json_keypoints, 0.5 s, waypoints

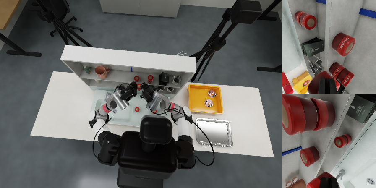R 445 50 380, 60 31 -73, -67 -30 -68, 0. L 445 119 384, 69 -17 -71, 72 5 69, 0. Camera 66 49 1331, 32 2 -95, 8 -100 1
{"right": {"points": [372.7, 12.3, 467.9, 452.0, 52.7, 386.8, 438.6, 46.7, 373.2]}, "left": {"points": [363.1, 139.5, 468.8, 452.7, 119.5, 390.8, 438.3, 118.5, 377.1]}}

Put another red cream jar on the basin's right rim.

{"right": {"points": [300.9, -37.4, 349.8, 379.7, 4.6, 269.1, 366.4, -1.4, 255.4]}, "left": {"points": [290.5, 86.0, 350.2, 379.5, 63.2, 272.4, 365.1, 62.5, 258.6]}}
